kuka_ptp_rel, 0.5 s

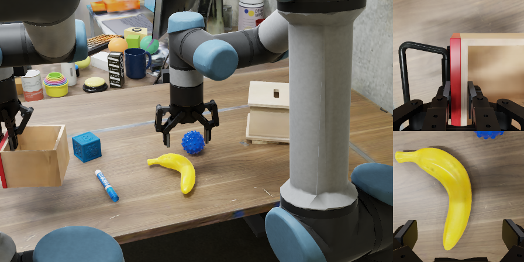R joints -173 -81 120 -129 -90 16, 451 -59 105, -1 0 -100, -15 -99 0, 85. L joints -186 -84 115 -121 -90 11, 491 335 158, 0 0 -100, -29 -96 0, 14. Camera -551 289 714, 82 -30 -48, -35 -94 0

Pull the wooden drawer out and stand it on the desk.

R: PTP_REL {A1 -0.09, A2 2.69, A3 1.08, A4 -3.97, A5 0.00, A6 -0.13}
R: GRIP(60.0)
L: PTP_REL {A1 0.03, A2 2.28, A3 2.37, A4 -4.63, A5 0.01, A6 0.03}
L: GRIP(0.3)
